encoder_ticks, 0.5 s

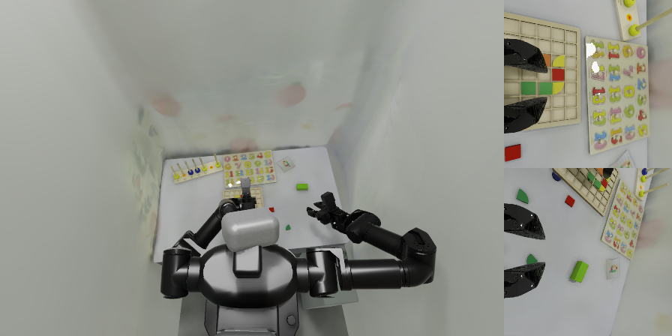R joints -6 -99 45 -127 -76 7 -8, 381 -310 134, 58 33 -75, 50 -87 0, 36. L joints -20 12 -39 -102 82 45 82, 450 25 70, 52 3 -85, 6 -100 0, 39. Camera -120 -21 1444, 49 1 -87, 0 -100 -1
1978,925,2563,602,1180,2124,1956,36,1817,2187,1610,888,2983,2557,2978,39

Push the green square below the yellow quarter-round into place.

1978,925,2563,602,1180,2124,1956,37,1784,2197,1567,940,2988,2519,2942,38
